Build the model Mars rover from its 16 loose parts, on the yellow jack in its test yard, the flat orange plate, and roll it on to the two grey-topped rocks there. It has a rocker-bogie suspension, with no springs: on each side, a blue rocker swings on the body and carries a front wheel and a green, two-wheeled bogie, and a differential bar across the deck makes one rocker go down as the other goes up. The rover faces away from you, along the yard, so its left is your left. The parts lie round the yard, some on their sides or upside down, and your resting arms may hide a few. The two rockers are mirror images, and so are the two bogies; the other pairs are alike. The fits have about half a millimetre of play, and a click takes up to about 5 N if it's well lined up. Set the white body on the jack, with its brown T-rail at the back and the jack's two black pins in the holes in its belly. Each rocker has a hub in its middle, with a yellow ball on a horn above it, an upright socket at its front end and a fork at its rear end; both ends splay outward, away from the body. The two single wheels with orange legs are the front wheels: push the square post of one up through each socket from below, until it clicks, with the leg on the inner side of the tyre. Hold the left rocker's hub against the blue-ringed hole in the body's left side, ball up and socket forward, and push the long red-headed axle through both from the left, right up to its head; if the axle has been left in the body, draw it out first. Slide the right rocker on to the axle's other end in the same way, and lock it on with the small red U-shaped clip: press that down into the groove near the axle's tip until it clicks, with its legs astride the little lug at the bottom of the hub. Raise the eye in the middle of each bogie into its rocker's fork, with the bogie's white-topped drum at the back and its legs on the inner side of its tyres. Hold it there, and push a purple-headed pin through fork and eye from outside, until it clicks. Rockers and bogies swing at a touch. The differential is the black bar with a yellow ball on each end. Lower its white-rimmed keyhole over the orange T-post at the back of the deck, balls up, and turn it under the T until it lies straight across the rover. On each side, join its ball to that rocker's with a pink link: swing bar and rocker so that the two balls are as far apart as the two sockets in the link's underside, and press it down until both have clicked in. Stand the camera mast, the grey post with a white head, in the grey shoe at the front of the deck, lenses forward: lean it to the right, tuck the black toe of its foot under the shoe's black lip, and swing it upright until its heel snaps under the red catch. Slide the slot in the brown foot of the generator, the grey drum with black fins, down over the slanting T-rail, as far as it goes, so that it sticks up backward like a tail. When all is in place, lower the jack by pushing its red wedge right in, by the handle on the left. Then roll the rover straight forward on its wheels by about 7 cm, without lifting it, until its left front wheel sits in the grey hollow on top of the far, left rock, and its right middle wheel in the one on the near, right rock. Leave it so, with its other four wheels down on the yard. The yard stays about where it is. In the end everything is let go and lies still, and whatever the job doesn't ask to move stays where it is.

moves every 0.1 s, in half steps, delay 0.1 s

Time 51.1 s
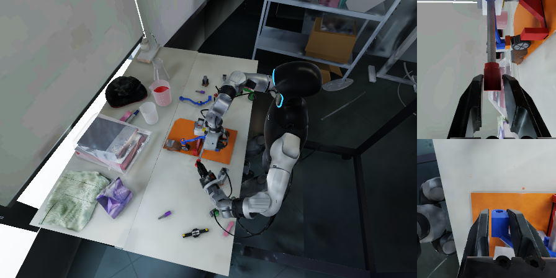C558 R506701364507595471405515526018e525644408 L487698348451500587499600500018e543668297

L503500512
L503502512
L504502507
L503500503
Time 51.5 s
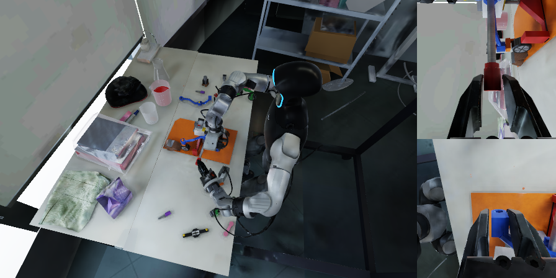C558 R506701364507595471405515526018e525644408 L488698350451500587499600500018e543668297

L503502503
hold
hold
L502502508
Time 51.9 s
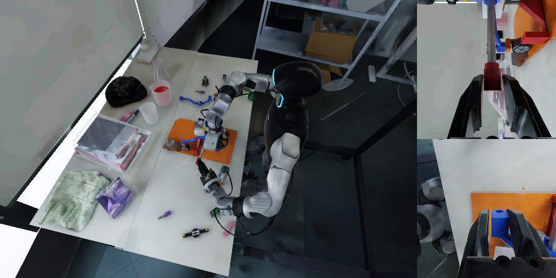C558 R506701364507595471405515526018e525644408 L488698350451500587499600500018e543668297

L504500513
L504500513
L504500515
L504500515
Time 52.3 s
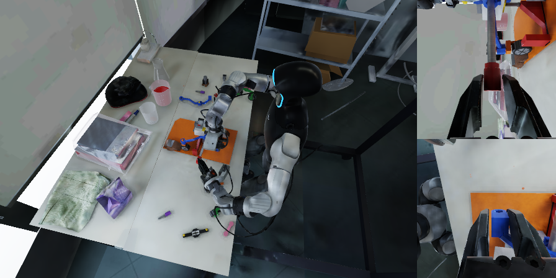C558 R505701364507595471405515527018e525644408 L488698352451500587499600499018e543668297

L504500513
L504500515
L505500517
L504500515
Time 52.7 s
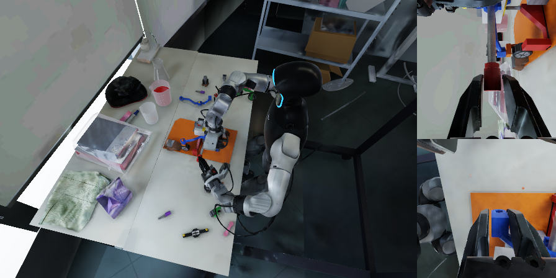C558 R505701364507596471405515527018e525644408 L489698354450500587499600499018e543669296

L504500515
R501500496 L507500519504504499490
R501498496 L500500500500500500490
R500498494 L500500500
